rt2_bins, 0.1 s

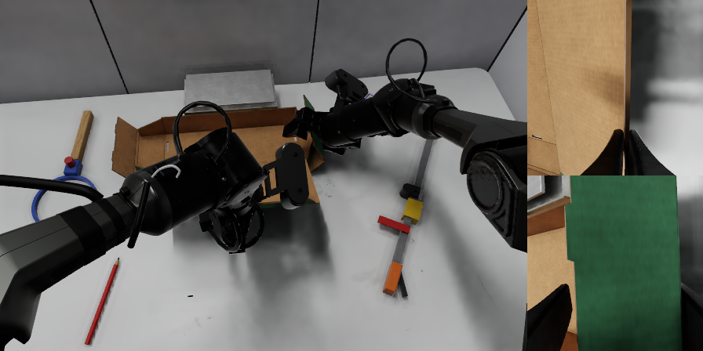R 497 -132 50, 42 56 -71, -2 -78 -63, 63. L 315 1 133, 34 0 -94, -94 0 -34, 2. Camera 12 -8 677, 54 -6 -84, -10 -99 0

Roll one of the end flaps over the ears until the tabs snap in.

0 128 131 129 128 128 128 94 128 128 128 128 128 128 255
